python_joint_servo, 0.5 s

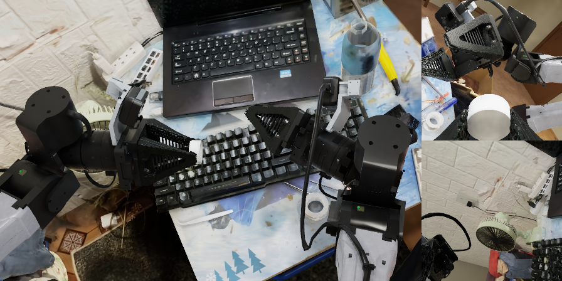R joints -9 63 28 26 -67 59, 296 -122 827, 54 84 -7, 29 -26 -92, 93. L joints -21 67 45 4 66 -20, 224 -23 872, 3 -99 -12, -81 -9 58, 31. Camera -3 -202 1434, 39 24 -89, 9 -97 -22
right.servo_j([-0.162, 1.099, 0.484, 0.462, -1.174, 1.035])
right.gripper.move(0.093)
left.servo_j([-0.360, 1.164, 0.788, 0.077, 1.151, -0.349])
left.gripper.move(0.031)

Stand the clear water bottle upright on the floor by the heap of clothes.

right.servo_j([-0.213, 1.213, 0.497, 0.478, -0.892, 0.600])
right.gripper.move(0.094)
left.servo_j([-0.405, 1.127, 0.938, -0.321, 0.986, -0.607])
left.gripper.move(0.016)
